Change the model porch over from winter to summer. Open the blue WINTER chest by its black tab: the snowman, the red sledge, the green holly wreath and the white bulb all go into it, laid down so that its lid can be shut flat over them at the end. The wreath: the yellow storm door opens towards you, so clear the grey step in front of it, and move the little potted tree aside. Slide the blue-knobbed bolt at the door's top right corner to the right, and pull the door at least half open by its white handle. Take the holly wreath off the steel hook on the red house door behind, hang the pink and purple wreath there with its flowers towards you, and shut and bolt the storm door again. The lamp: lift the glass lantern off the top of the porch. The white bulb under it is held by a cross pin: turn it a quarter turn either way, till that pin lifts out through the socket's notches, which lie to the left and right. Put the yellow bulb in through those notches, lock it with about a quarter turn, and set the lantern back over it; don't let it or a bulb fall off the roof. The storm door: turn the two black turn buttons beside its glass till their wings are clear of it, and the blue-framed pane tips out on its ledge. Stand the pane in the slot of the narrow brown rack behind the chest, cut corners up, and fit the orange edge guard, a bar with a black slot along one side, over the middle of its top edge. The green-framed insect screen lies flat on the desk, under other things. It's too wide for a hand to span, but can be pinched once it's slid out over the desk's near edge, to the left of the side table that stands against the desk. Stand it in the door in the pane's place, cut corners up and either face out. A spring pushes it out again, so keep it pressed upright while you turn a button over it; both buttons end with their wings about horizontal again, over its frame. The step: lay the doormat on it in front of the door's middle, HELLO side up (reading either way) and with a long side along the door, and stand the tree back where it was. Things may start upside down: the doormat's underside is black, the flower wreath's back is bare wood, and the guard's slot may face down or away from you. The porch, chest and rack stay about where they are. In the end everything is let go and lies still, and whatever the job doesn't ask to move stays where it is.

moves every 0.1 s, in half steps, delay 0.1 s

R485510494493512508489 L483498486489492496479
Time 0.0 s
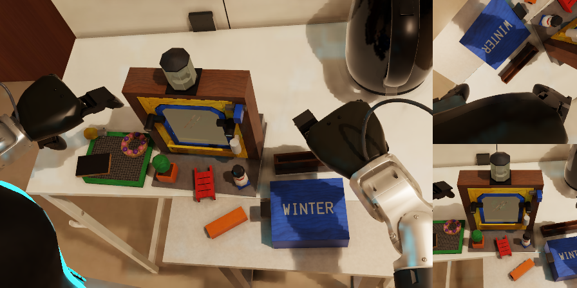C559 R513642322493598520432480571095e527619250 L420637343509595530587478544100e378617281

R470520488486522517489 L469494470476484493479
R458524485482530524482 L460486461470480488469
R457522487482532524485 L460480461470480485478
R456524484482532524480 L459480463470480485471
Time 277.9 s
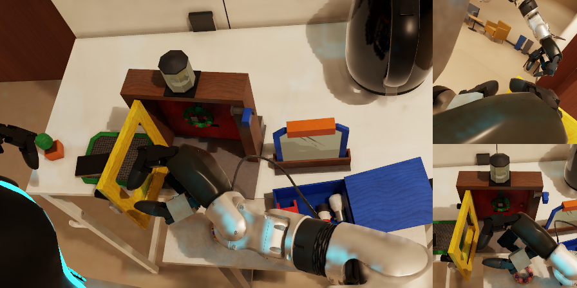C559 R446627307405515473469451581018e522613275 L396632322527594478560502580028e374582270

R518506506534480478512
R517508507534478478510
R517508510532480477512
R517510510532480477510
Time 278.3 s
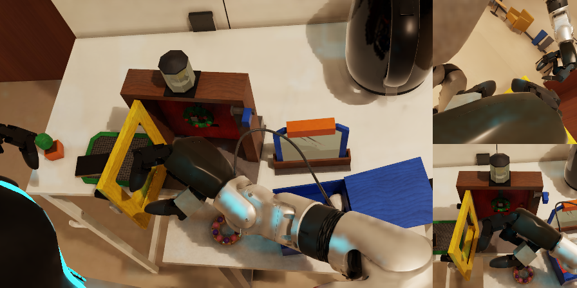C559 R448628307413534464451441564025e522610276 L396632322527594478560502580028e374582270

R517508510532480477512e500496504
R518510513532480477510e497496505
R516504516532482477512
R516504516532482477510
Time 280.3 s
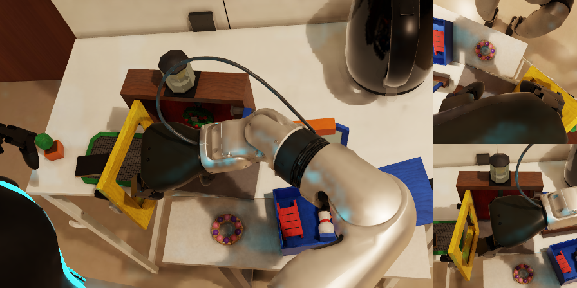C559 R458640313493600500405493469057e515599287 L396632322527594478560502580028e374582270

R507506525533488475510e492500507
R506502526535488476508
R506502526535488476507
R505502528535490476506
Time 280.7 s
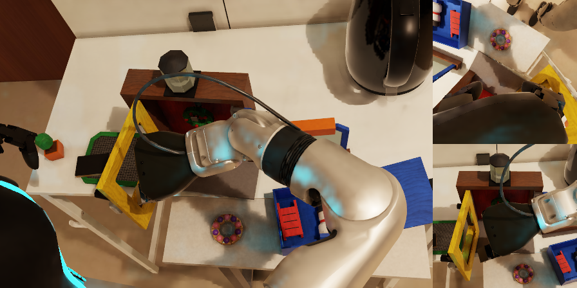C559 R459643316509598520410516460061e513598288 L396632322527594478560502580028e374582270

R504504530535490476506
R505506528535490476506
R506504529535490476505
R505504531535492476505
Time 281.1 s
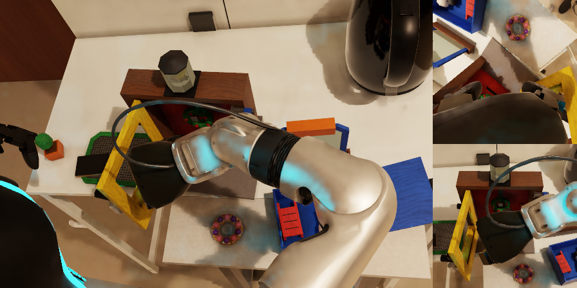C559 R460645320521589540418538458062e511598290 L396632322527594478560502580028e374582270

R504504533535492476505
R504504533536492477505
R506504534537492475505
R503504534537492475505
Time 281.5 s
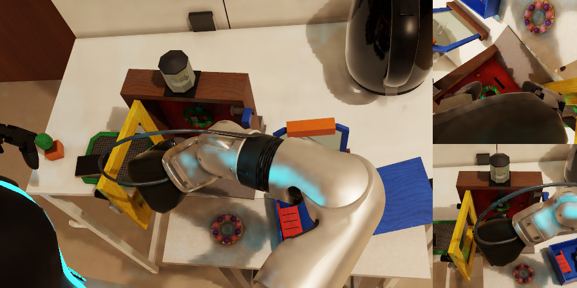C559 R461647324530575559429559462062e509598291 L396632322527594478560502580028e374582270

R502504536537492475505
R504504537538492478505
R505502540538492478505
R505502540538492478505
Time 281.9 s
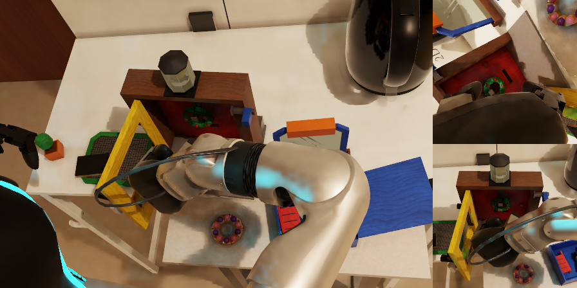C559 R461649329534555576442576471062e506599293 L396632322527594478560502580028e374582270

R505504540539492476505
R507504543539492476505
R507504543535494479505
R508504539532496481500
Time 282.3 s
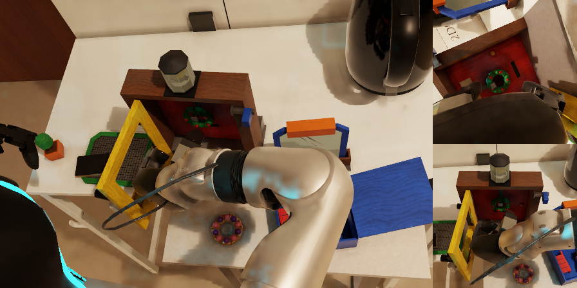C559 R460650335533532589456588484063e502601294 L396632322527594478560502580028e374582270

R508502535527498485500
R507500525518500492500
R508498523515500495500e484486507
R506498522515500495500e482482508
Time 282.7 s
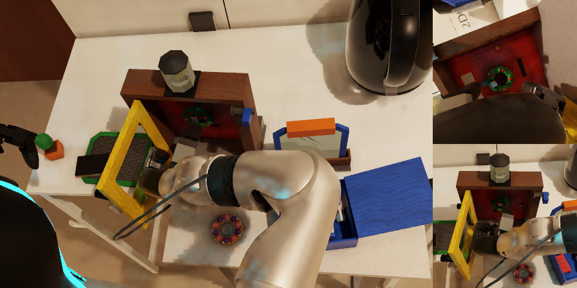C559 R460651338531518593463593494063e499602295 L396632322527594478560502580028e374582270

R508502523516500493500
R510506522516502493500
R509498524517502491500
R510496519510502494500e485490505
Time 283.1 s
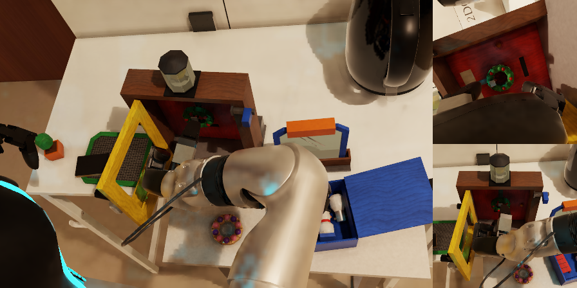C559 R460652341529509595467594501063e497601296 L396632322527594478560502580028e374582270

R510496515505504499500e489488503
R510498510502506501500
R509498508502506501500
R508496509
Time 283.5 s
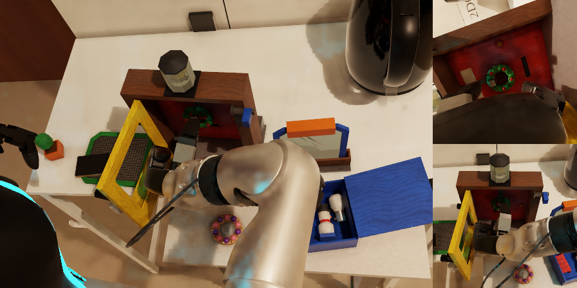C559 R460652342529507596469595502063e495600297 L396632322527594478560502580028e374582270

R507494508
R505494507
R504496505
R502498504
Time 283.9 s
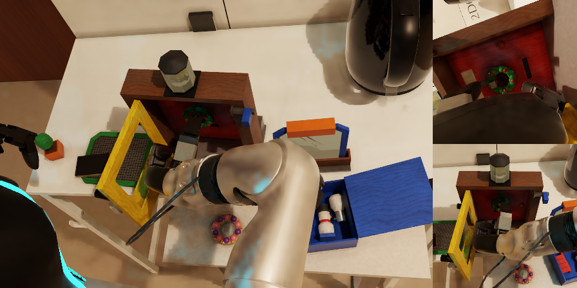C559 R461652342530507595468595503063e495600297 L396632322527594478560502580028e374582270

hold
hold
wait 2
R503500511
R507500520
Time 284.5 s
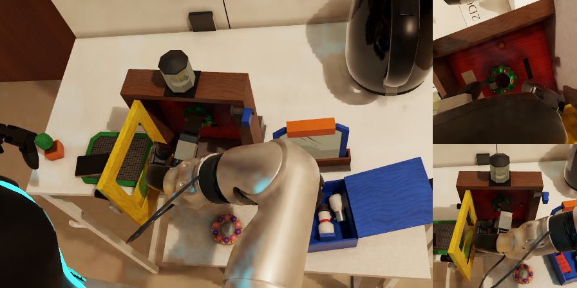C559 R461651343531506595468595504063e495600297 L396632322527594478560502580028e374582270

R507502525
R505502519
R503502515e484486504
R504504514e481484505
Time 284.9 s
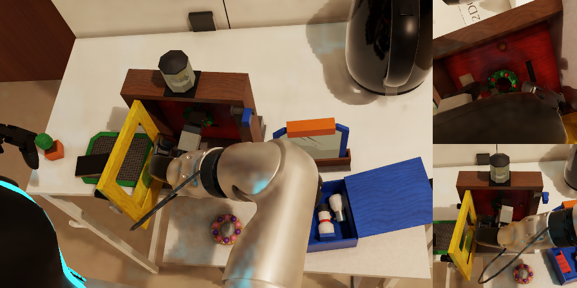C559 R462651347530506595468595505063e494600297 L396632322527594478560502580028e374582270

R508506514
R513508514
R507504511
R503504506
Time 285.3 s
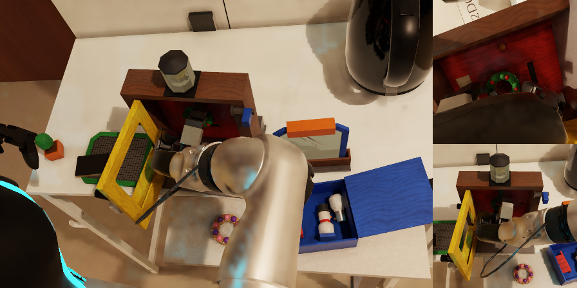C559 R463651350531506595468595504063e492598298 L396632322527594478560502580028e374582270

R502506501e492496502
R500506500498500499460e492496502
R503504499498500499460
R504502500500500500460
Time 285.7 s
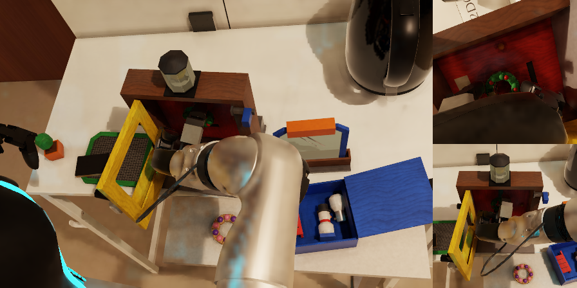C559 R463651350531506595468595504051e491598298 L396632322527594478560502580028e374582270

R501504498500500500460
R501502498500500500460
R501502498498500499460
hold
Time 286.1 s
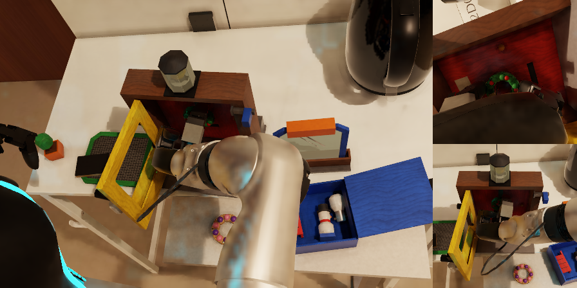C559 R463651350531506595468595504051e491597298 L396632322527594478560502580028e374582270

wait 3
R499490497
R499480497
R498474492
R495474488
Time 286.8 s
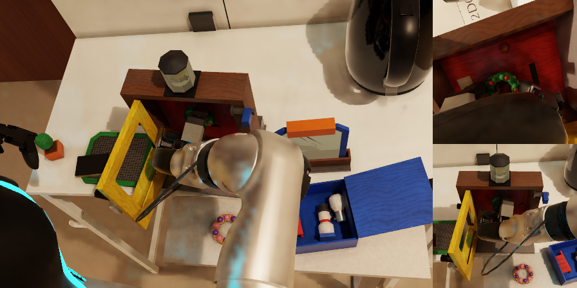C559 R464650349531507595469595502051e492596298 L396632322527594478560502580028e374582270

R492482477
R490488473
R490492478
R492492482
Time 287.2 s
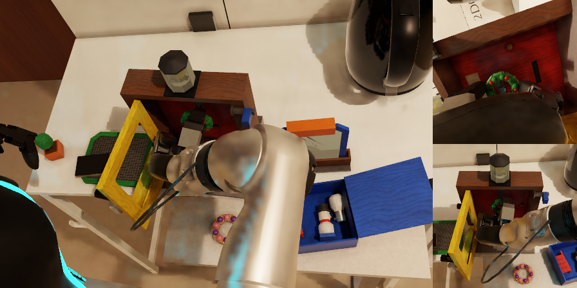C559 R463648344530508595469595502051e493593297 L396632322527594478560502580028e374582270

R493492484
R495490485e493488500
R494490487e493488500
R494494487
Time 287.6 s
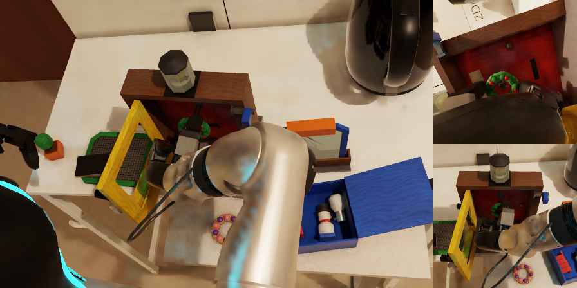C559 R462647342531507595469595503051e493592297 L396632322527594478560502580028e374582270

R495498485
R494496490
R496494495
R497494501
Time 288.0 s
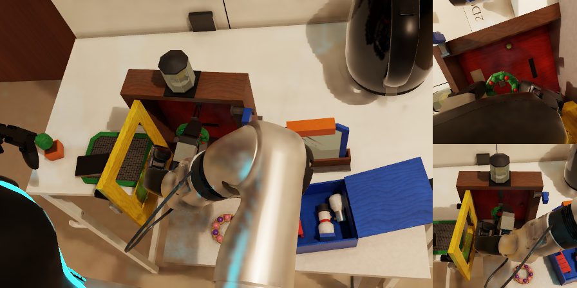C559 R462648339531508595469595502051e492591297 L396632322527594478560502580028e374582270

R496494502
R498494503
R498494503
R498494503
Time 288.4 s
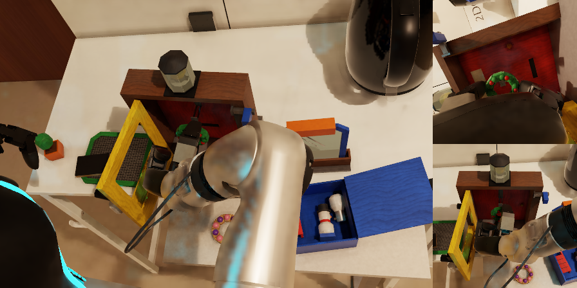C559 R462648339531507595469595503051e492591297 L396632322527594478560502580028e374582270

R499494502
R499496502
hold
hold
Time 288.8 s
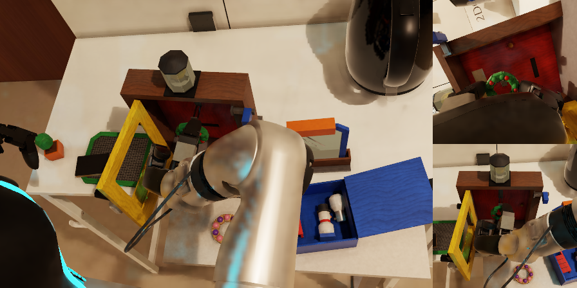C559 R462647339531507595468595504051e494591297 L396632322527594478560502580028e374582270

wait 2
R509504492493506512490
R522506482484514523490
R528512475478518531490
R524514470474516533490
R521514471473516535490
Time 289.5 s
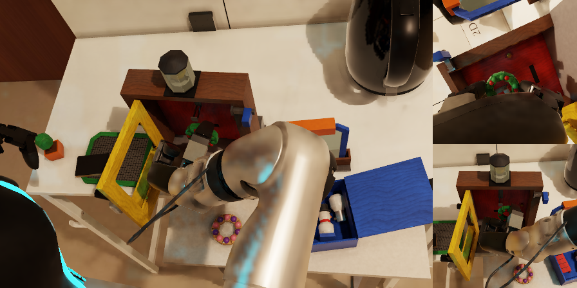C559 R467648337539521590455589499051e499591296 L396632322527594478560502580028e374582270

R520514470473516535490
R520514470473516535490
R520512470474516533490
R520512470476516534490
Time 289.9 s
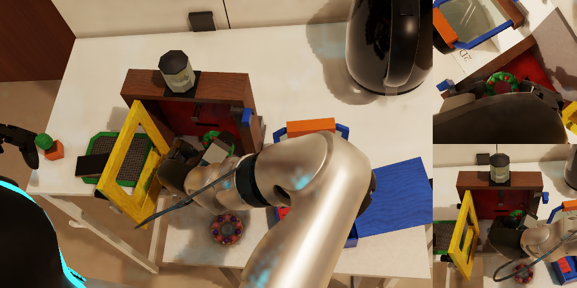C559 R473650332543542580437578494051e508591292 L396632322527594478560502580028e374582270

R520512470476518534490
R520512470475518536490
R519512472473516535490
R519512472475516536490
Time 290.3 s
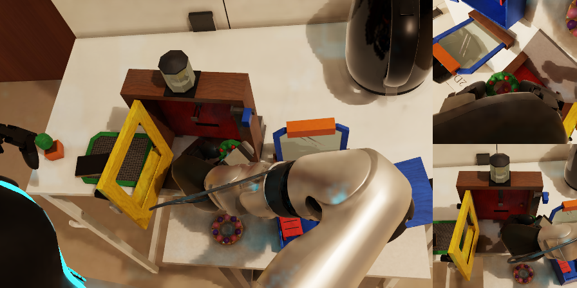C559 R478652328543561567422563493051e515592287 L396632322527594478560502580028e374582270

R519512472475516536490
R520510470475516536490
R519510472475516536490
R520510470475516536490
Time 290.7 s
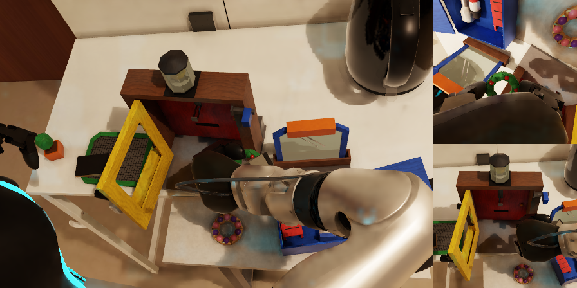C559 R483653323536577553411544495051e520592281 L396632322527594478560502580028e374582270

R520512470473516535490
R521512471473518535490
R521514471473518535490e521510468
R523512472475518536490
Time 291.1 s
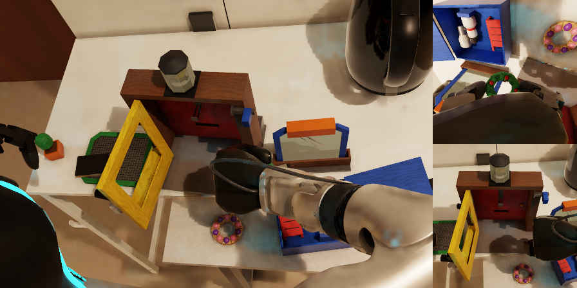C559 R487655318524590536403525501051e524592276 L396632322527594478560502580028e374582270

R522510474475518536490
R521508475475518536490
R522510474475518536490
R523510472475518536490
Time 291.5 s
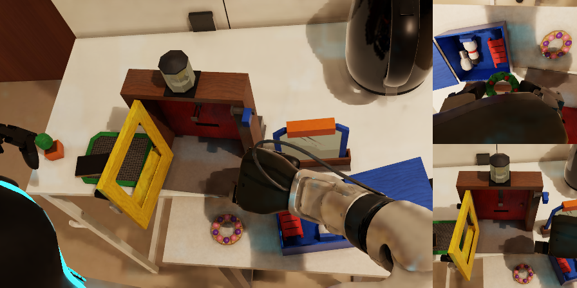C559 R492656314508597521401506511051e527593271 L396632322527594478560502580028e374582270

R526512471473518535490
R522516474475516532490
R520518477480514527490
R512524484487510518490
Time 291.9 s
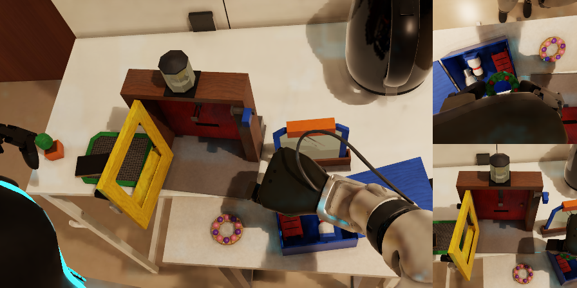C559 R496658311492599508403490521051e528595269 L396632322527594478560502580028e374582270

R504526489491506511490
R500526493494502506490
R499516495
R499514495
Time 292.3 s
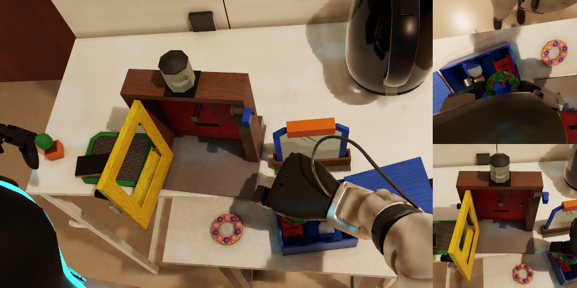C559 R497661310488599505403487523051e528597270 L396632322527594478560502580028e374582270

R499516495
R499522495
R500522496
R501518494
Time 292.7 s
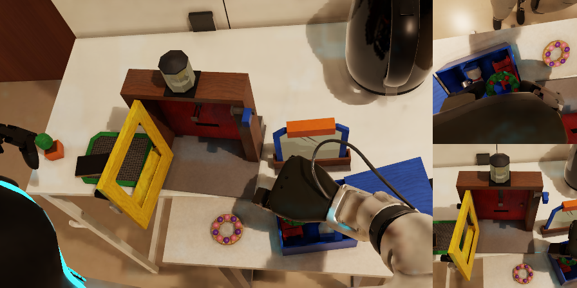C559 R497664310487599505404487523051e527598271 L396632322527594478560502580028e374582270

R501512494
R500508493
R500506493497500501521
R498506492497500501521
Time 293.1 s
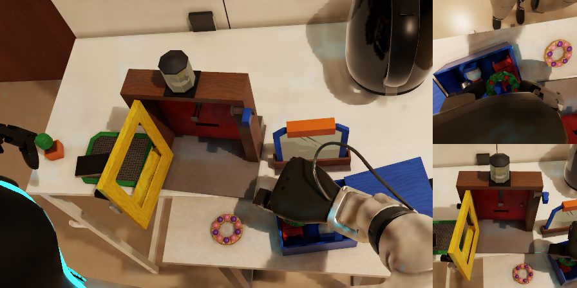C559 R497664310487599506404486523051e527599271 L396632322527594478560502580028e374582270

R498506492497500501517
R498506492497500501511
R500506493497500501508
R499506495497500501507
